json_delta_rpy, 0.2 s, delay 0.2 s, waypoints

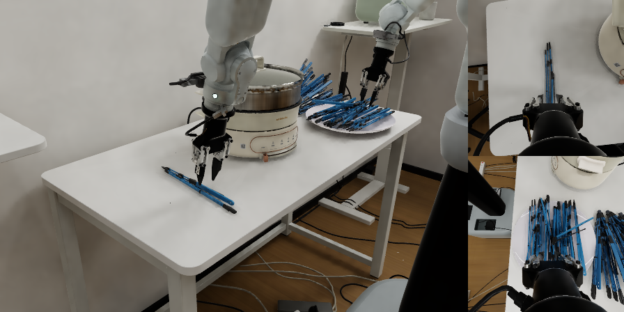R 455 -408 69, 7 28 -96, 100 -3 7, 30. L 492 338 43, 20 0 -98, -11 -99 -3, 38. Camera -132 948 483, 61 -69 -40, -75 -66 0

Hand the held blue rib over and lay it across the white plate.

{"right": {"position": {"x": -1.3, "y": 1.5, "z": 10.0}, "grip": 0.49}, "left": {"position": {"x": 1.5, "y": 1.3, "z": -12.0}, "rotation": {"roll": -0.2, "pitch": 0.2, "yaw": -0.8}, "grip": 0.44}}
